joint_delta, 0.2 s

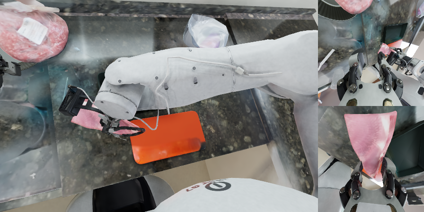R joints 18 -95 -29 -84 25 23 62, 331 77 80, 1 1 -100, 86 -51 0, 56. L joints 11 -21 -16 -88 -28 10 -69, 451 299 184, 15 -53 -84, -4 -85 53, 37. Camera 176 172 710, 26 -36 -90, -23 -92 30

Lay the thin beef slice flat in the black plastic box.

R514540480496468405504494 L500500500500500500500499
